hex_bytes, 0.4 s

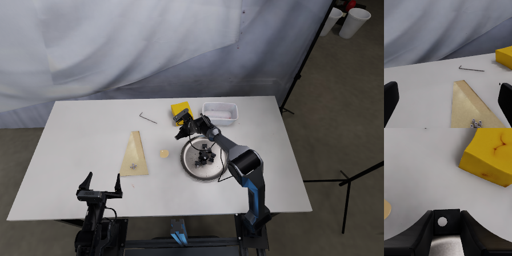R -40 895 554, -34 85 41, 75 -2 66, 26. L -351 804 279, -1 8 100, 99 16 0, 100. Camera 1026, 0 85 53, 100 0 0

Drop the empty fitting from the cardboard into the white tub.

795A3F7D874F7CF8D0FFF800800800800800800000
